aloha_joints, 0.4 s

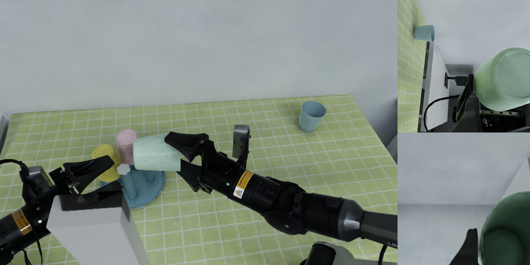R joints 51 55 -22 -2 -27 90, 201 -46 290, 61 79 -5, -1 -6 -100, 74. L joints -55 39 -16 -5 -18 -87, 163 76 289, 59 -81 -3, 5 0 100, 69. Camera -130 -55 727, 65 -7 -76, -10 -100 0
[-0.963, 0.680, -0.275, -0.095, -0.308, -1.525, 0.68, 0.897, 0.968, -0.375, -0.041, -0.474, 1.564, 0.74]

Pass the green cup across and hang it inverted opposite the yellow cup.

[-0.963, 0.680, -0.275, -0.095, -0.308, -1.525, 0.69, 0.918, 0.991, -0.363, -0.046, -0.521, 1.621, 0.61]
